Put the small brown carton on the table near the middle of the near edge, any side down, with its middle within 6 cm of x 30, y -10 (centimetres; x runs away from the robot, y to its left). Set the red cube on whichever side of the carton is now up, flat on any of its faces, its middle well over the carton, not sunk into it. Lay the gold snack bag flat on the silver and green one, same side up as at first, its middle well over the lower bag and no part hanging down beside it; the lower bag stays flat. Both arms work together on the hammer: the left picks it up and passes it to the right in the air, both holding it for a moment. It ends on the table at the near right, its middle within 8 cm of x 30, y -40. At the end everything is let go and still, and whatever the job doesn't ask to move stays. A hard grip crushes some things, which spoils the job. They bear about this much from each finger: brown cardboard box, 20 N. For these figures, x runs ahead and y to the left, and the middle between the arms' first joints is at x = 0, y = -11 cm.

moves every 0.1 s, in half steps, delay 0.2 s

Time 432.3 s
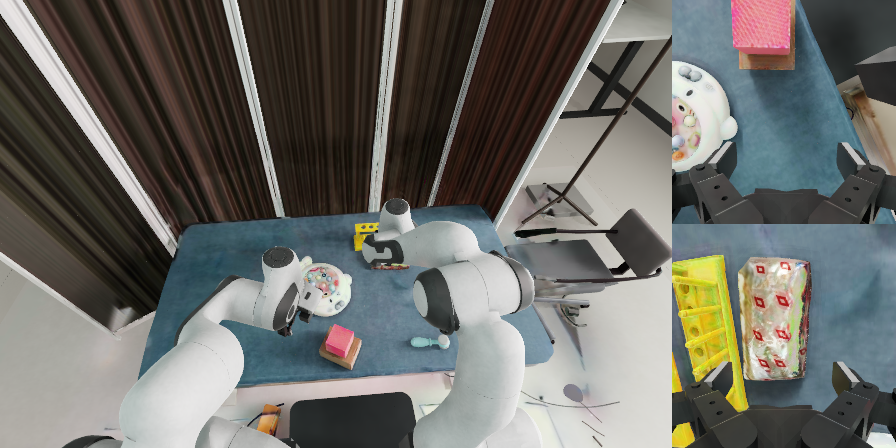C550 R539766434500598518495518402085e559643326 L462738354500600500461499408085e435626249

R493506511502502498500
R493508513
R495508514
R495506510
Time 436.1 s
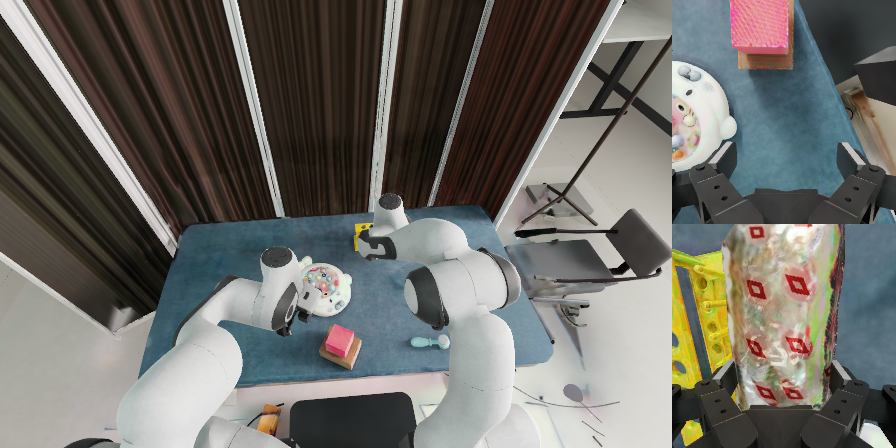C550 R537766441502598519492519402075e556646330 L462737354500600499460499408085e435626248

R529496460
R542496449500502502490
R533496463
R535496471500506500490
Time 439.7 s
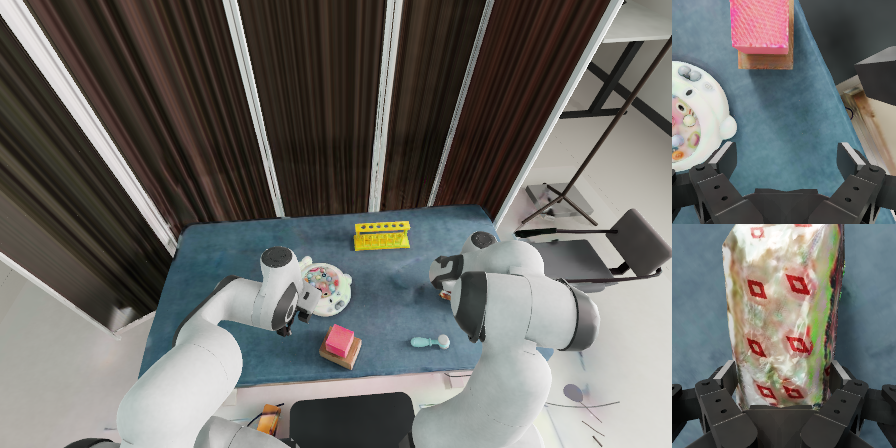C550 R605772401509599513450516415075e573633312 L462737354500600499460499408085e435626248

hold
hold
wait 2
R500502500500500500514
R500504500500500500510
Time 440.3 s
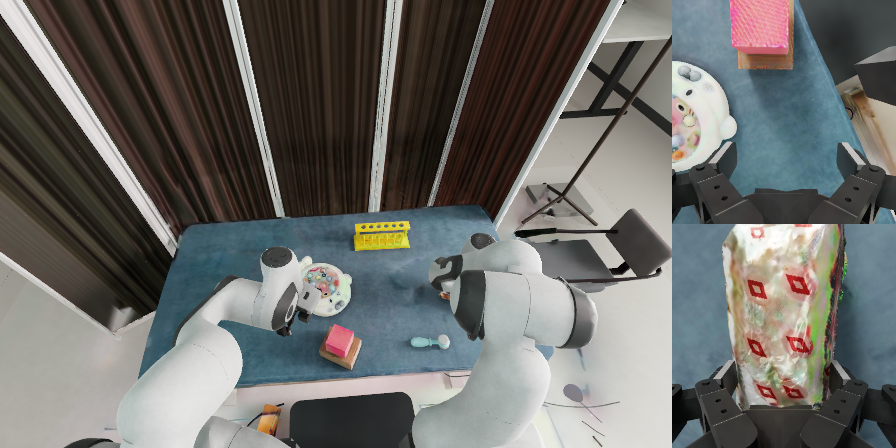C550 R605773401509599513450516415075e573634313 L462737354500600499460499408085e435626248

R500504500500500500510
hold
R500496500
R498488500
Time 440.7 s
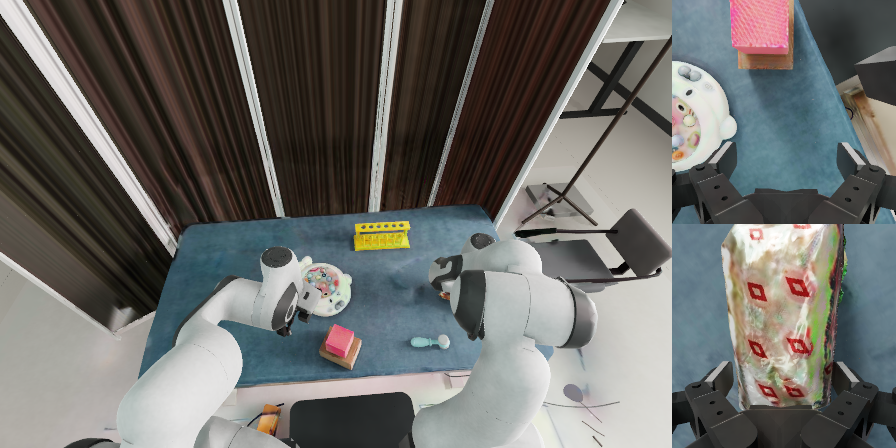C550 R605773401509599513450516415084e573634313 L462737354500600499460499408085e435626248

R496466496
R495450490
R493424485
R491412483
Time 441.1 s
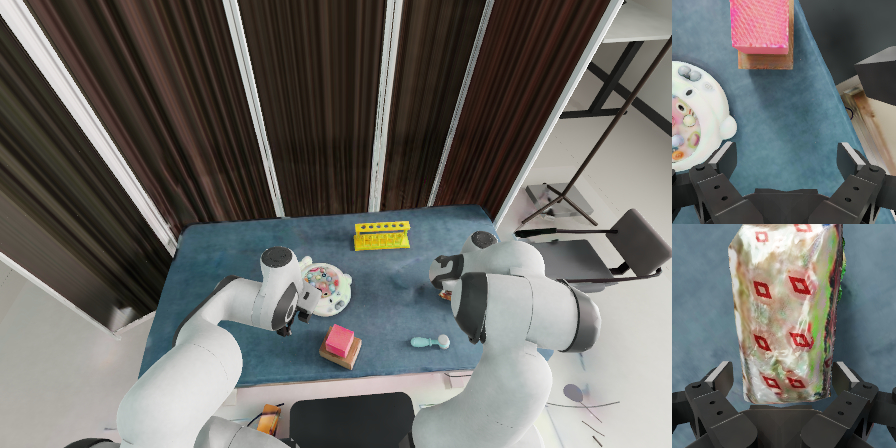C550 R604769401508599514450516415084e573632310 L462737354500600499460499408085e435626248

R492404481
R492406481
R493428485
R495448490
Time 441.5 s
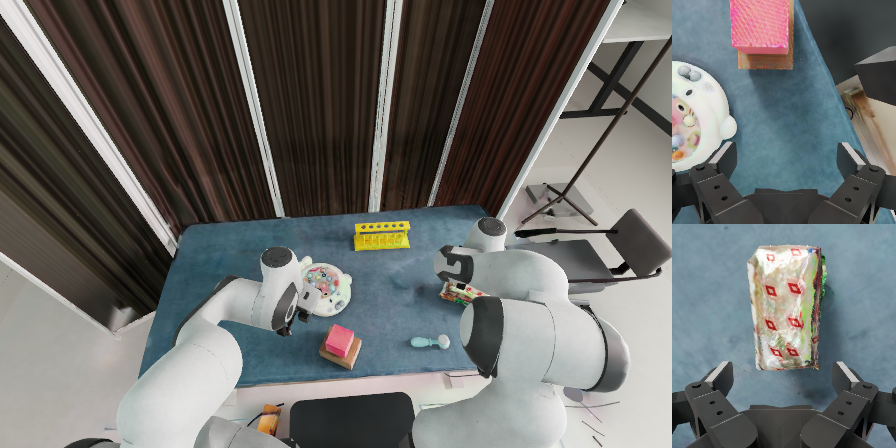C550 R603750398508599514450516415084e572627295 L462737354500600499460499408085e435626248

R498480496
R500496498
hold
hold
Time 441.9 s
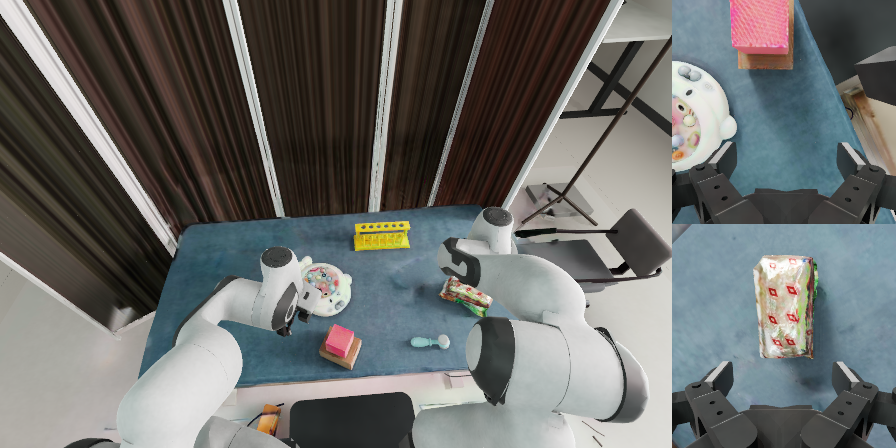C550 R602741397508599514450516415084e571625287 L462737354500600499460499408085e435626248

hold
hold
hold
hold
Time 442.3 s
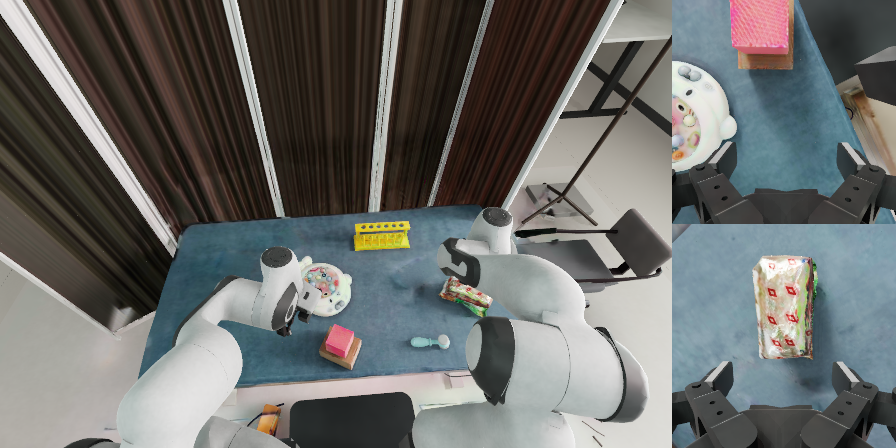C550 R602741397509599514450516415084e571625287 L462737354500600499460499408085e435626248

hold
hold
hold
hold
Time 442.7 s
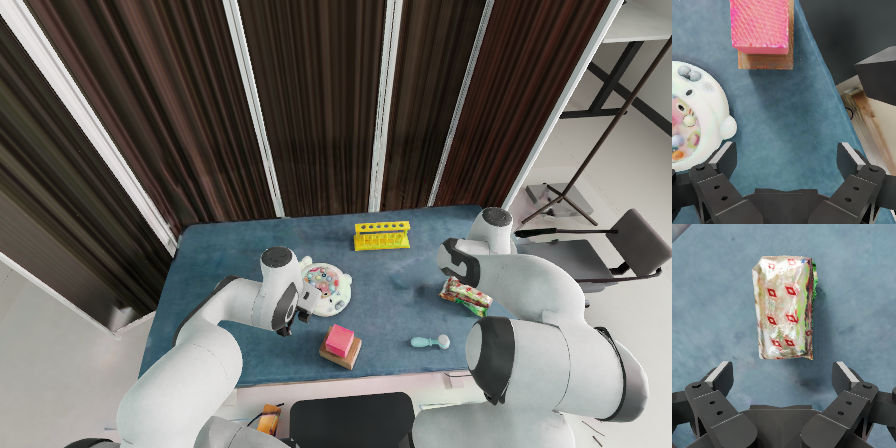C550 R602741397509599513450516415084e571625287 L462737354500600499460499408085e435626248

hold
hold
hold
hold
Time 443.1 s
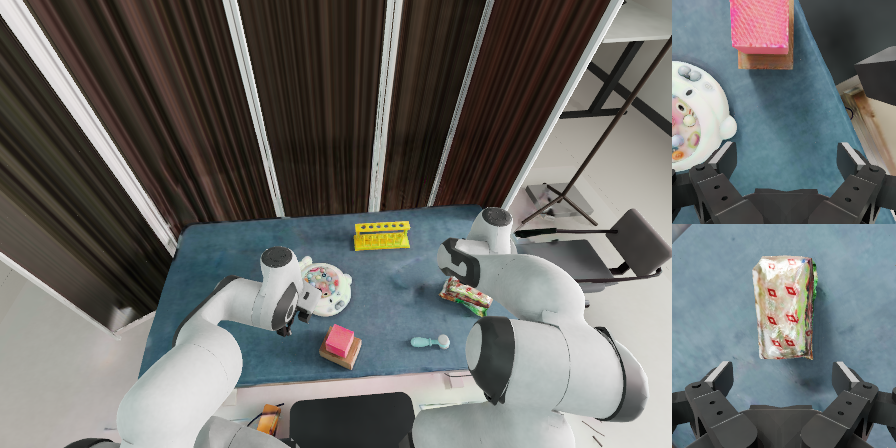C550 R602741397509599513450516415084e571625287 L462737354500600499460499408085e435626248

hold
hold
hold
hold
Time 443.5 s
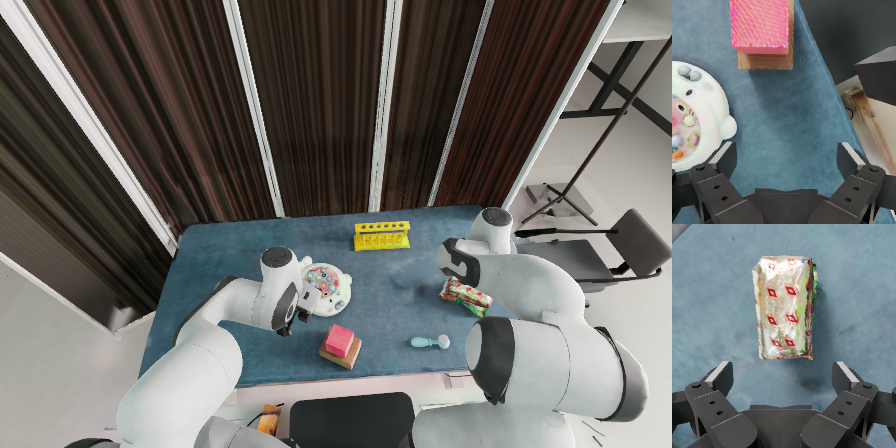C550 R602741397509599513450516415084e571625287 L462737354500600499460499408085e435626248

done
